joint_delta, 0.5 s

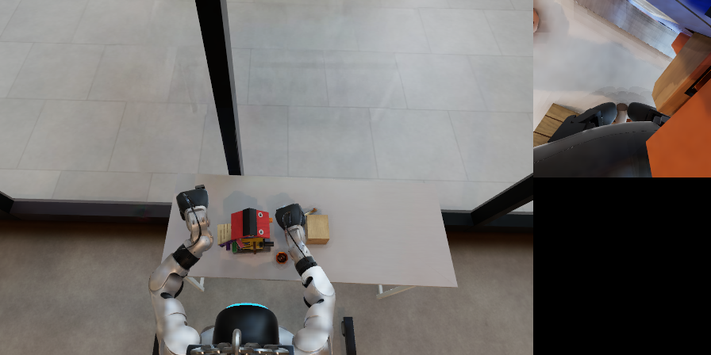R joints -48 -23 54 46 -55 16 0, 406 -129 26, 13 -19 -97, 84 54 1, 13, tips -19 79 126, -19 97 121, -51 43 53. L joints -58 35 -41 7 65 56 -61, 374 152 198, -2 -4 -100, 100 6 -2, 92, tips 23 22 126, 24 125 126, 47 33 51. Camera 31 -30 1110, 45 -1 -89, 0 -100 2

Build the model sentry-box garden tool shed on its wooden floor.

R493496497488495508500487i500500500m500500500 L500500500500500500500505t500501500i500499500
